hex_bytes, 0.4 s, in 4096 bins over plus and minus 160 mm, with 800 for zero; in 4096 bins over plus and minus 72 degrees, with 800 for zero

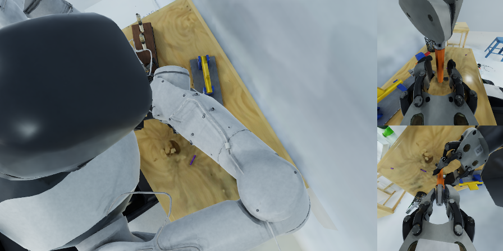R -24 1173 212, 3 100 -2, -1 2 100, 20. L -25 1239 216, 71 1 -70, -70 1 -71, 34. Camera 1359, 0 99 16, 100 0 0

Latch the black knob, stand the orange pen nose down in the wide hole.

7EA7FD7F3808814D17FFF7B28186F68A27FD7F5B77
